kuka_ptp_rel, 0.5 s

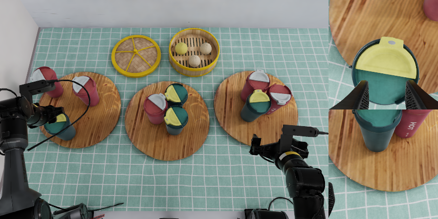R joints -5 46 -41 -1 49 1, 229 -316 223, 67 -10 -74, -9 -99 5, 99. L joints 15 80 -74 0 71 0, 296 394 208, 29 9 -95, 30 -96 0, 31. Camera 6 1 969, 39 2 -92, 2 -100 -1

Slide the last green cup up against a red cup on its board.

R: GRIP(99.6)
L: PTP_REL {A1 1.48, A2 -2.63, A3 8.44, A4 -2.74, A5 -7.82, A6 8.43}
L: GRIP(99.5)
